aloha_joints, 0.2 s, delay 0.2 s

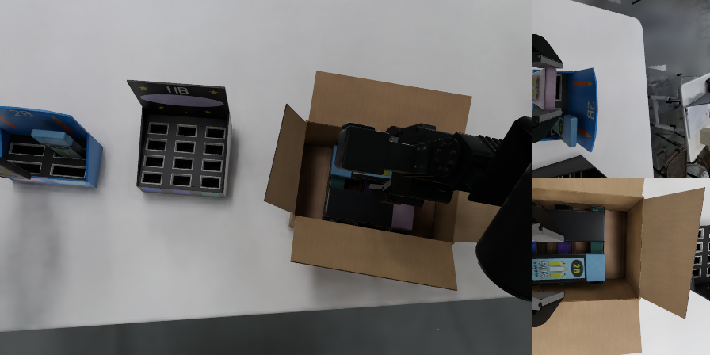R joints -70 -43 84 -103 -25 58 36, 505 -135 131, 25 24 -94, 96 -17 21, 55. L joints -12 74 -23 -109 86 33 24, 504 389 181, 71 -7 -70, -9 -100 0, 45. Camera 326 28 803, 24 -1 -97, 0 -100 0
[-0.208, 1.299, -0.401, -1.908, 1.499, 0.568, 0.414, 0.42, -1.214, -0.750, 1.462, -1.794, -0.431, 1.009, 0.626, 0.51]

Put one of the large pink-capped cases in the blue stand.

[-0.278, 1.242, -0.422, -1.863, 1.467, 0.625, 0.404, 0.30, -1.203, -0.757, 1.480, -1.774, -0.410, 0.972, 0.621, 0.51]
